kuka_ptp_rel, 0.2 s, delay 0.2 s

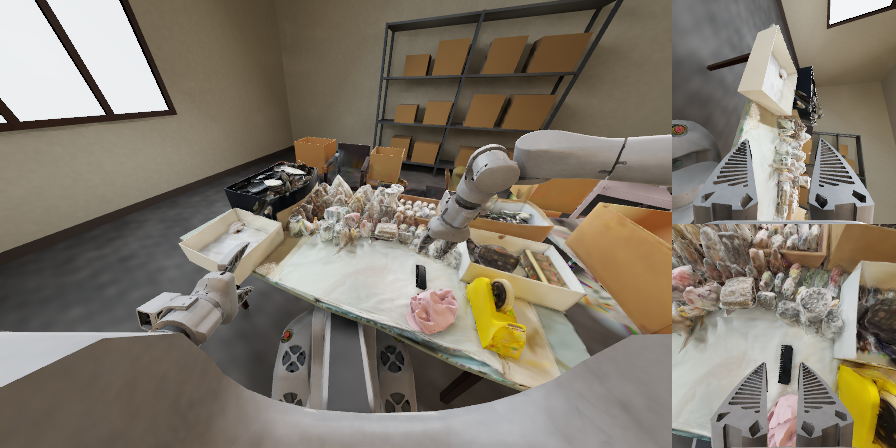R joints 22 -77 -118 -118 153 -31 -63, 234 -296 128, 25 0 -97, -23 -97 -6, 58. L joints 152 -17 -14 -163 -97 21 26, 108 266 198, 92 1 -39, 39 -2 92, 119. Base. Camera -234 23 587, 81 0 -58, 0 -100 -1

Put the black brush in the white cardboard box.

R: PTP_REL {A1 4.09, A2 1.50, A3 -5.57, A4 -1.13, A5 0.58, A6 3.35, A7 0.00}
R: GRIP(58.6)
L: GRIP(118.8)
